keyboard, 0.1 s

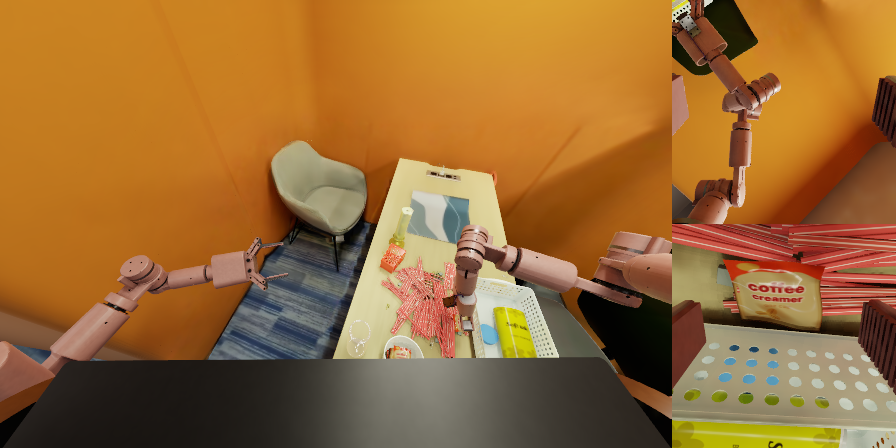R 415 732 269, 33 94 -4, 12 0 99, 70. L -143 510 347, 97 0 22, -19 -57 80, 81. Base. Camera 795, 0 73 69, 100 0 0

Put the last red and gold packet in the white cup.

R> f4
